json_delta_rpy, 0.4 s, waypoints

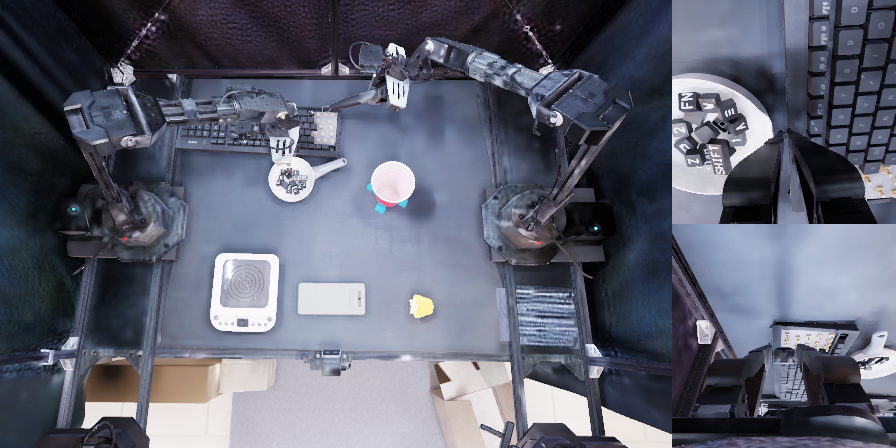R 303 -92 110, 3 54 -84, -100 2 -2, 23. L 184 111 40, 0 2 -100, 100 -4 0, 0. Camera -254 -15 1004, 25 1 -97, 1 -100 -1

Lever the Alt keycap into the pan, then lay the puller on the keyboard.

{"right": {"position": {"x": -2.5, "y": 17.9, "z": 5.1}, "rotation": {"roll": -1.3, "pitch": -0.6, "yaw": -1.9}, "grip": 0.00}, "left": {"position": {"x": 3.0, "y": -0.6, "z": 0.8}, "rotation": {"roll": -0.5, "pitch": -0.3, "yaw": 0.2}}}
